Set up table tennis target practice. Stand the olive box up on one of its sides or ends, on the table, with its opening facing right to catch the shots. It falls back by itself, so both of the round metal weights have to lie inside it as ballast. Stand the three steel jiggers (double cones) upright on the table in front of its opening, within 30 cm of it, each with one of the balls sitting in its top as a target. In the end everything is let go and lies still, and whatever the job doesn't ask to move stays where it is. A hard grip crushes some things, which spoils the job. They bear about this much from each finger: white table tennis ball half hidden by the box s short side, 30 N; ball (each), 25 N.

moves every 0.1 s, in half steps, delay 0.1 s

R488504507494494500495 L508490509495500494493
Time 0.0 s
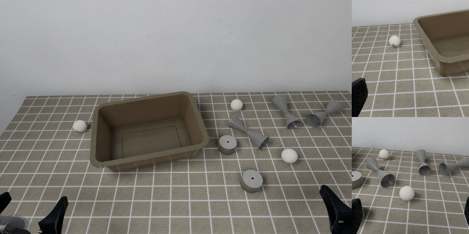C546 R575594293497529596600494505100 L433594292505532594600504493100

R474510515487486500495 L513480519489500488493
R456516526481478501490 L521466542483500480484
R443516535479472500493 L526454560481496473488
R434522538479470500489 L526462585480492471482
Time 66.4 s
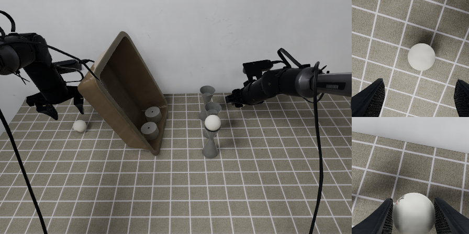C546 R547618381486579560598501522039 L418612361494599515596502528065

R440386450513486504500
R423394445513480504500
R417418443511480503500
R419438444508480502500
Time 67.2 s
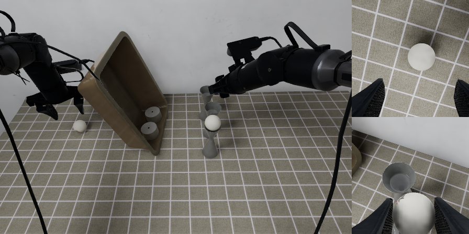C546 R527597367474574562592501538039 L418612361494599515596502528065

R497492497
R500490500
R498490499
R498490499
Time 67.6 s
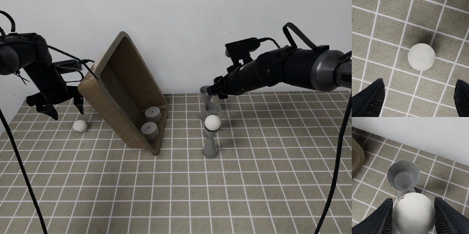C546 R527597367474574562592501538039 L418612361494599515596502528065

R498492499
R500494500
hold
hold
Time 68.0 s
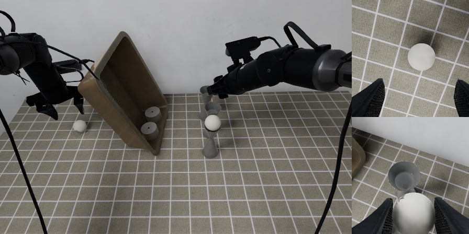C546 R527596366474574562592501538039 L418612361494599515596502528065

hold
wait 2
R488494519504498501500
R476488539
R465498554
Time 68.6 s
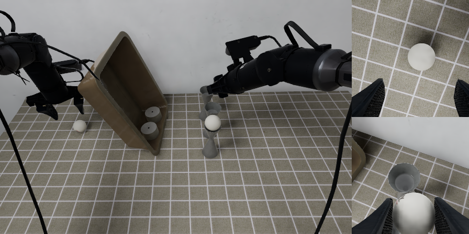C546 R526594369473572564592501538039 L418612361494599515596502528065

R460520555500496500500
R468546545494498498500
R475560534492498498500
R483552520492498498500
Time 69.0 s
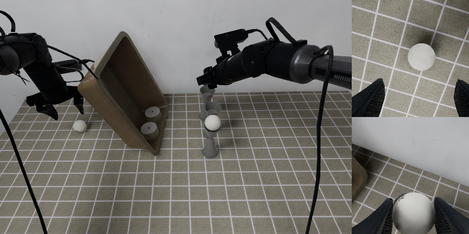C546 R520597378472571565592500540039 L418612361494599515596502528065

R489540509492498498500
R494524505
R495514503
R496510499498500499519
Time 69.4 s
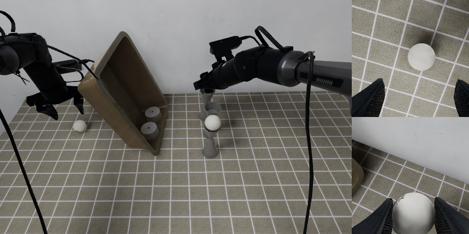C546 R519601379472572563591500540039 L418612361494599515596502528065

R496510499498500499519
R498510499496500501511
R498510499
R500510500
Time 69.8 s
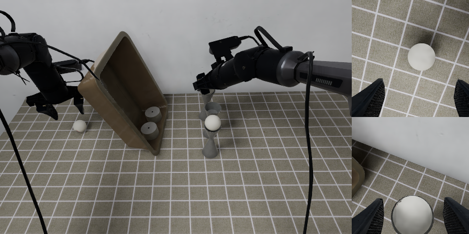C546 R519601379472572563591500541057 L418612361494599515596502528065

R500508500
R502504501
hold
hold
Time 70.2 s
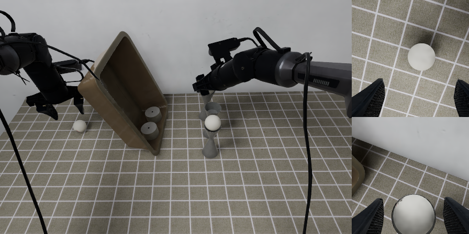C546 R519602378472573562591501541057 L418612361494599515596502528065

hold
hold
R502482492 L500520506500500500495
R506464487 L498540512500500500495
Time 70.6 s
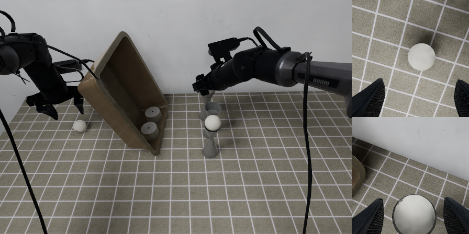C546 R519602378472574562591501541057 L418612361494599514596502528063

R517440472 L499564518500500500494
R527416458502502501500 L497580522502500501494
R549414434498506501500 L499578518
R572424415496510501500 L498572512
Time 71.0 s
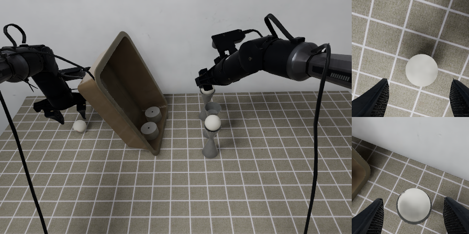C546 R521592372472574562591501541057 L417623364494599515596502528056

R599442394493514502500 L500552508
R614452380493518502500 L501534504
R620456373494520505500 L502518501
R619456371498522506500 L502510499
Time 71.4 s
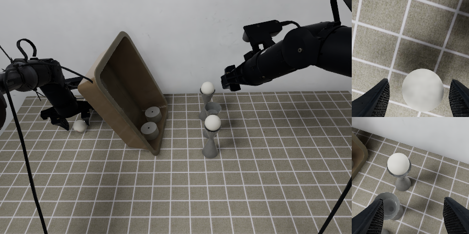C546 R538582354476576561594502534057 L417629365494599515596502528056

R619456371504526507500 L502508499500500500495
R619458371510528509500 L502508499498500499495
R619460371515532511500 L503508497498502499494
R619462371520536510500 L502506499498502499494
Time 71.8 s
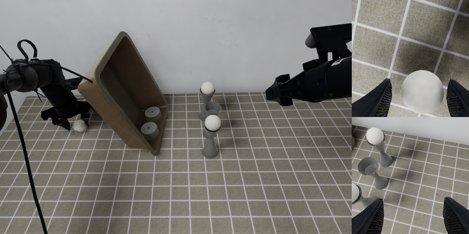C546 R557574333482571568598505520057 L417630365494599515596502528050

R608466380522536509500 L502502499500500500494
R596470389525536508500 L501502498500500500494
R572480415521530506500 L500500500501500498494
R552490439515524505500 L500498500500500500494
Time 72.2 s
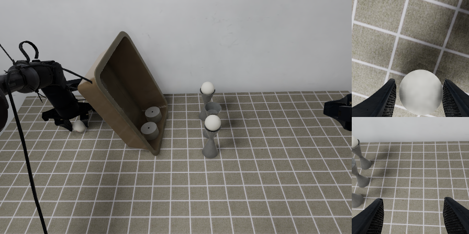C546 R574567314494560580600508502057 L417630365494599515596502528041

R529498467508514502500 L499498502500500500494
R513504483504508501500 L498498501500500500494
R505504491 L498498501500500500495
R504506495 L498498501500500500495
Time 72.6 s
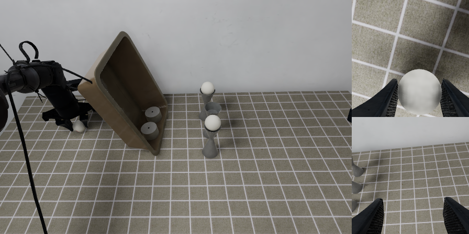C546 R577567311497557582599510496057 L417630365494599515596502528039

R505504497 L500498500500500500507
R505504497
R503504497
hold
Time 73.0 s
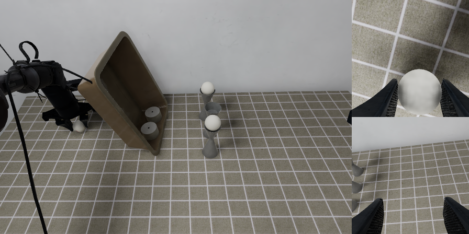C546 R577567310498557582599510496057 L417630365494599515596502528039

hold
hold
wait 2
L499474502
L499450502
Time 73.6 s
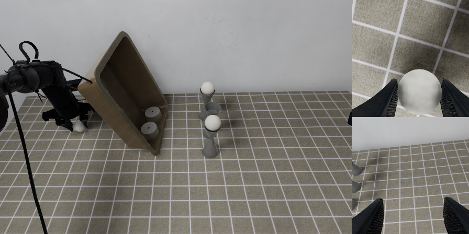C546 R577567310498557582599510496057 L417630365494599515596502528039

L496422486
L492400470499496502500
L482396436499494504500
L472402406496490505500
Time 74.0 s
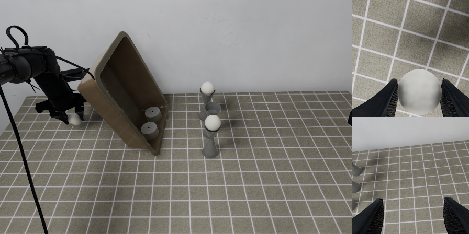C546 R577567310498557582599510496057 L418616362494599514596502528039

L468416373496486507500
L468424352498484508500
L480426346503486509500
L492424347511490512500
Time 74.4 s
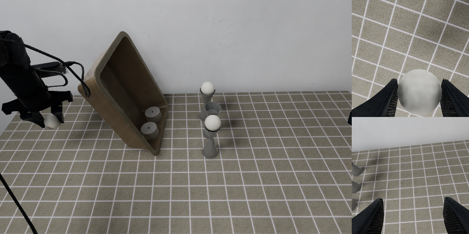C546 R577567310498557582599510496057 L414601340490599513594505534039

L518420359521498513500
L537420371529506513500
L569426398537520509500
L594434418540532506500
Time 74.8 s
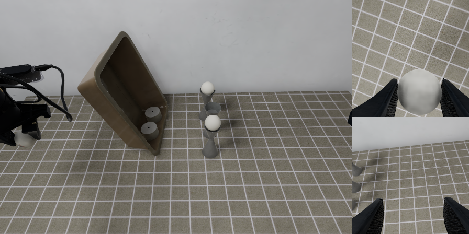C546 R577567310498557582599510496057 L419586317485595527595506532039

L619450453535544502500
L634464478529552500500
L642484514518550501500
L647498538510548501500
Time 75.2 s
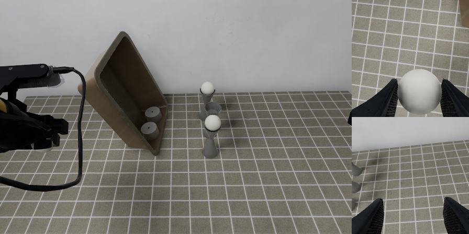C546 R577567310498557582599510496057 L441579311495589545600503504039

L648512564503538503500
L649520581501532504500
L647528588501524504500
L645530592503520503500
